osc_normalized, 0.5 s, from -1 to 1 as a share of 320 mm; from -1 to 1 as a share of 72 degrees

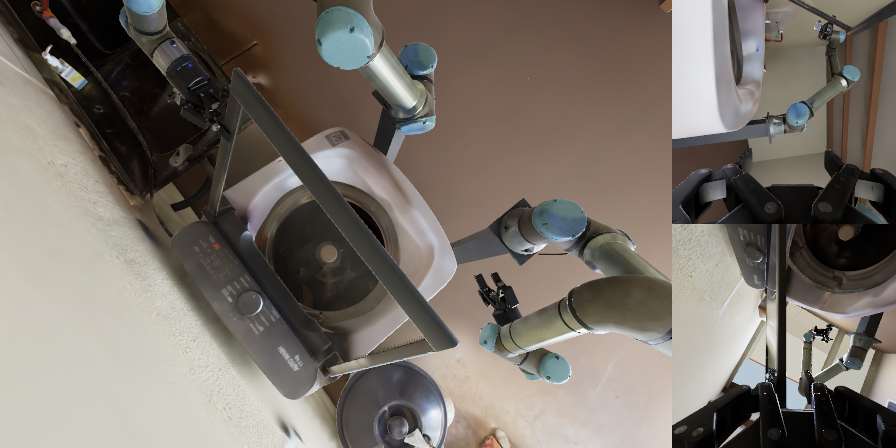R 569 -340 1023, -6 97 -23, -88 -16 -44, 35. L 213 319 666, -21 -98 5, -11 7 99, 88. Camera 607 87 1806, -11 -14 -98, -79 61 0

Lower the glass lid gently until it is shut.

[-0.075, -0.002, -0.043, 0.002, -0.053, 0.053, 0.20, 0.000, 0.000, 0.000, 0.000, 0.000, 0.000, -1.00]
